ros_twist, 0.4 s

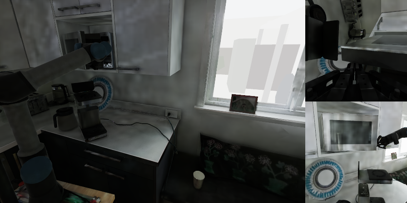R 567 124 746, 38 83 -41, 18 37 91, 1. Camera -304 -721 868, 87 35 -35, 37 -93 -1

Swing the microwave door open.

twist: {linear: {x: -0.145, y: 0.091, z: 0.001}, angular: {x: 0.00, y: -0.01, z: 0.02}}
gripper: {position: 0.000}
